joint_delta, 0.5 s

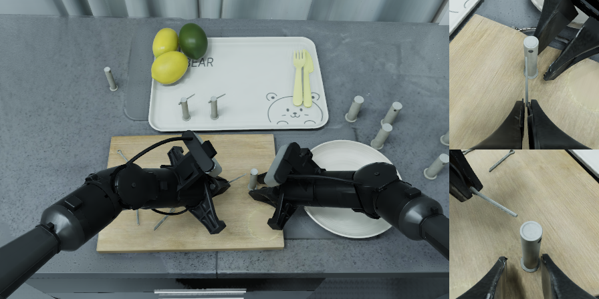R joints 21 96 -51 78 37 -108, 322 -39 38, 29 73 -62, 93 -38 -2, 25. L joints -31 86 -56 -43 28 60, 304 29 77, 37 -59 -71, -86 -51 -2, 2. Camera 5 11 705, 51 2 -86, 3 -100 -1

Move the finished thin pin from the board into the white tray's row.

R511509490518481478501 L499509484514519488498
